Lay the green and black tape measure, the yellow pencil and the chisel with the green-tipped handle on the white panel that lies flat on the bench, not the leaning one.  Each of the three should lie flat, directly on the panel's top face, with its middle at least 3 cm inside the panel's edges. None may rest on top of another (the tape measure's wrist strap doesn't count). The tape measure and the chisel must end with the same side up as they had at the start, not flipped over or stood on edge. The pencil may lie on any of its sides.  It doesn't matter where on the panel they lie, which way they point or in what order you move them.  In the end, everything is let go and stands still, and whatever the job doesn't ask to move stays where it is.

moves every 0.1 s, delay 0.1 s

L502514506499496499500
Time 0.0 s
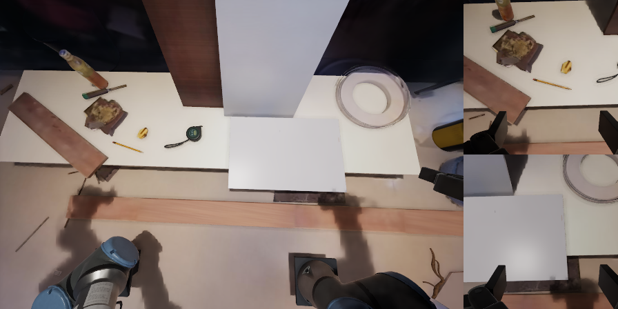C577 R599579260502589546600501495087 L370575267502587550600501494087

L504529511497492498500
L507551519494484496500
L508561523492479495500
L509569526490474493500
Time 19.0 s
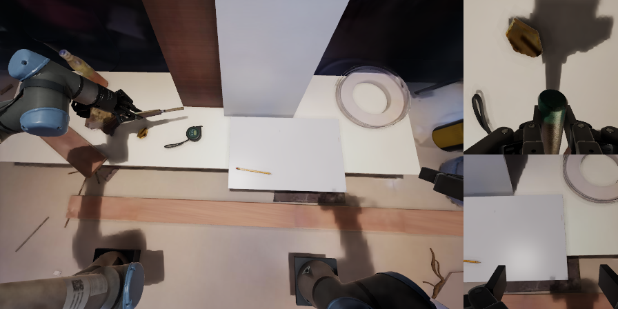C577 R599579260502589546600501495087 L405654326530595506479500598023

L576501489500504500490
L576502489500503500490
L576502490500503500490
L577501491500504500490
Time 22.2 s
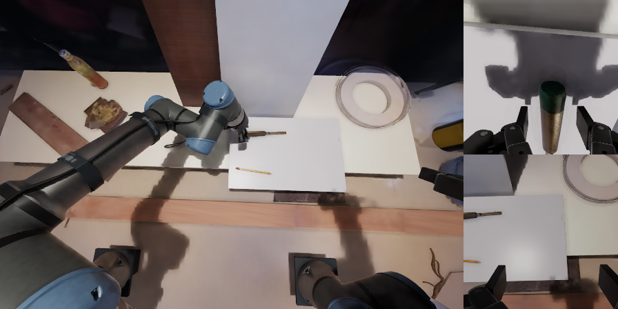C577 R599579260502589546600501495087 L515668311530595501495501600050

L456461502500499504510
L442473502500498507508
L430487503500498510515
L429492503499498511508
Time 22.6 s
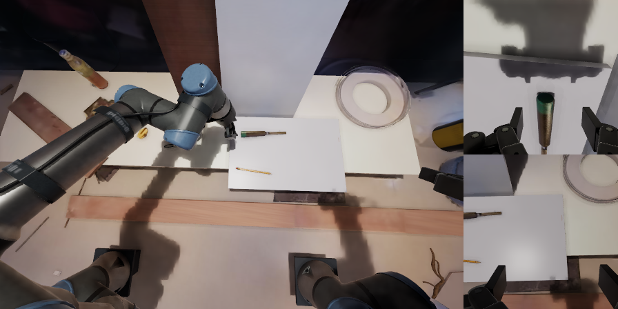C577 R599579260502589546600501495087 L500655312525597501493500600060

L428499502499498511515
L428501502499498511508
L429508502499498511515
L431512503499498510508
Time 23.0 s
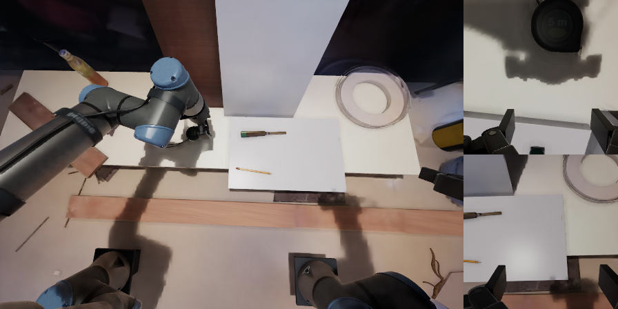C577 R599579260502589546600501495087 L477655313513599501490500600075

L448525502499499508512
L464533501500499506500
L485535500500500504500
L493530499
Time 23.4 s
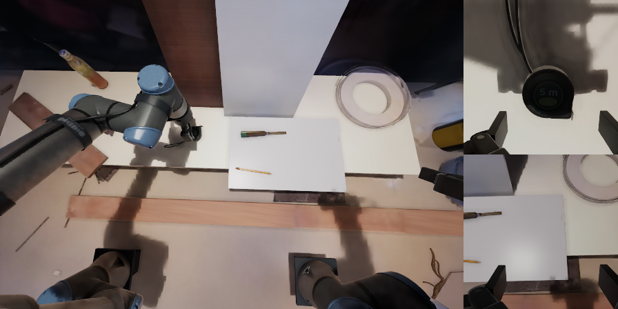C577 R599579260502589546600501495087 L456664314501600500488500599087

L500517500
L500508499
hold
hold
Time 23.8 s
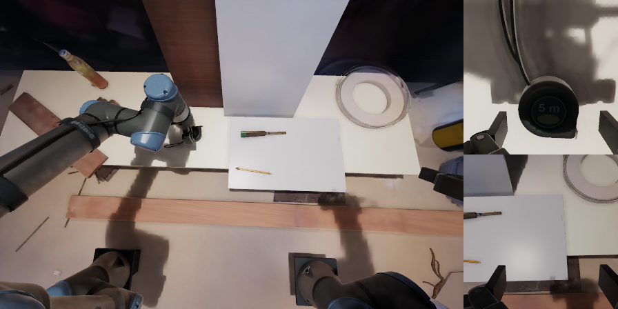C577 R599579260502589546600501495087 L455670314500600500488500599087

hold
L500508498
L500516497
L500521497
L500519499
L500514500
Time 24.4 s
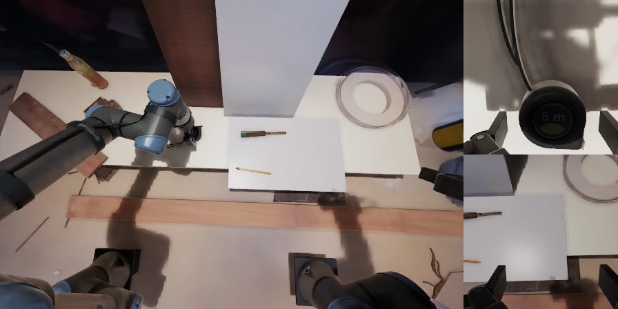C577 R599579260502589546600501495087 L455675313500600500489500599087

L500510500
L500505499500501500460
L500501499500501500460
L500499500500500500460
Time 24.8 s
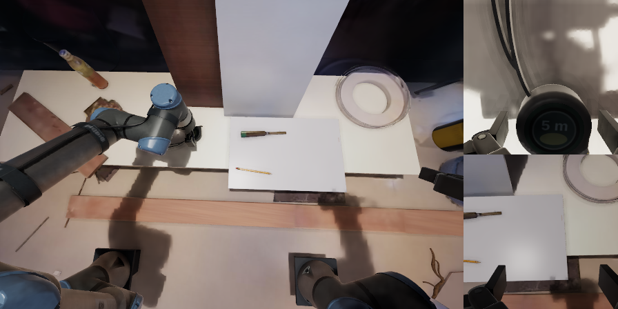C577 R599579260502589546600501495087 L455678313500600500489500599078

L500498500500500500460
L500498500500500500460
L500498501500500500460
L500488501500500500460
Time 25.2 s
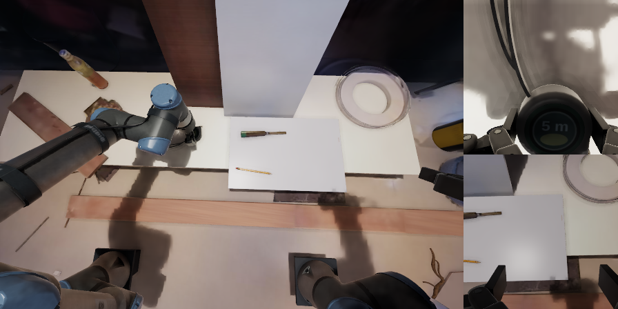C577 R599579260502589546600501495087 L455678313500600500489500599069

L500478501
L500465501
L500460501
L500460501
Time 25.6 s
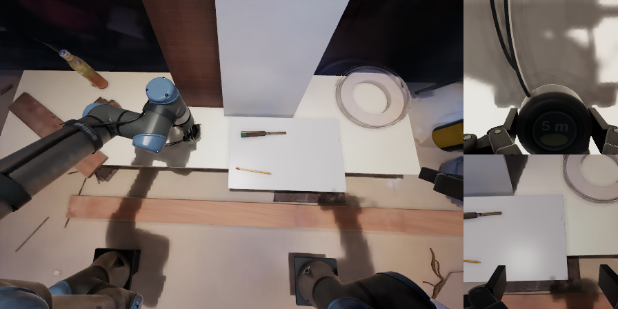C577 R599579260502589546600501495087 L455670313500600499489501599069

L500463501
L500478501
L500489501
hold
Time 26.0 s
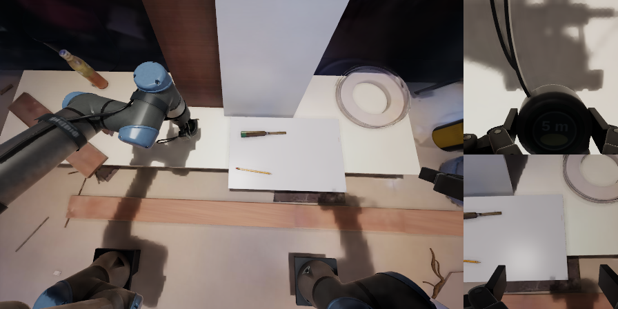C577 R599579260502589546600501495087 L455659313500600500489500599069

hold
L516497496
L532495492
L555492487
L564493485500501500490
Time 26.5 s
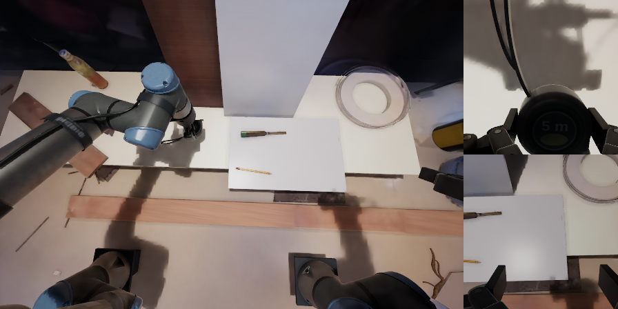C577 R599579260502589546600501495087 L463658311500600500489500599069

L572493482500502500490
L572495482500503500490
L573497482
L574498482500503500490
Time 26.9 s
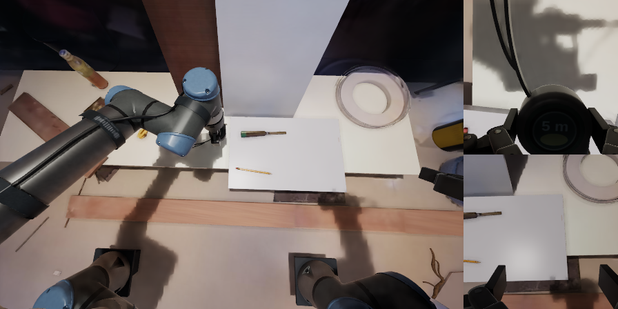C577 R599579260502589546600501495087 L485656306500600500491500600069

L573499482
L573500481500503500490
L572503482500502500490
L572504482500503500490
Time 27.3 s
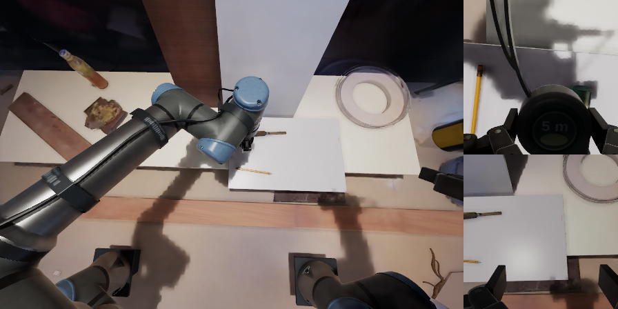C577 R599579260502589546600501495087 L515655298500600500495500600069

L565510484
L559515485
L542526489
L530532492500501500490
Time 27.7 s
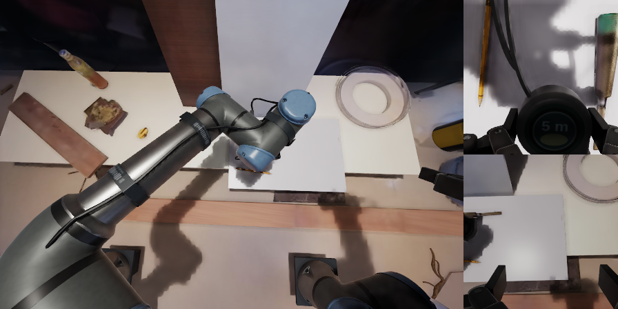C577 R599579260502589546600501495087 L538659293500600500497500600069

L513534497
L506530499
L500522500
L500517500
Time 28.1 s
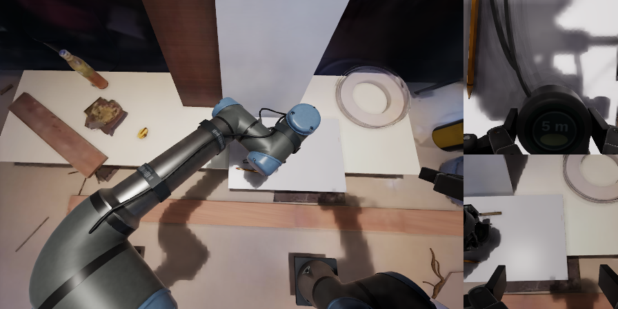C577 R599579260502589546600501495087 L543670291500600500498500600069

L500508500
L500505500
L499502499
hold
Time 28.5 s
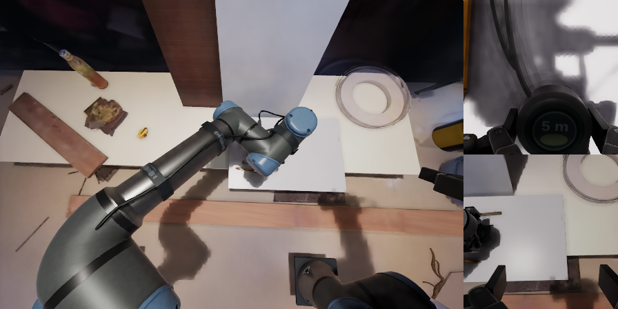C577 R599579260502589546600501495087 L544672291500600500498500600069

hold
hold
hold
L500500500500500500519
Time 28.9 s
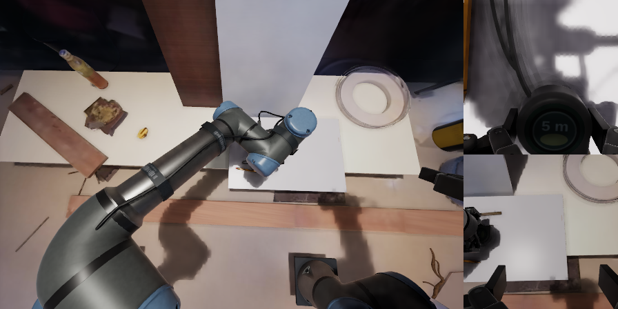C577 R599579260502589546600501495087 L543673291500600500498500600069

L500499500500500500519
L500492500500500500519
L500484500500500500513
L500468501
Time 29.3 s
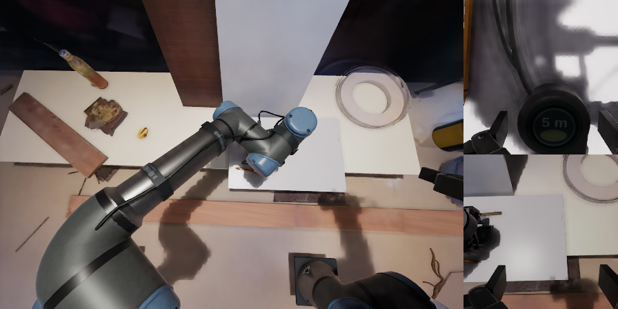C577 R599579260502589546600501495087 L543672291500600500498500600087

L500457500
L495445498
L490440496
L484442494
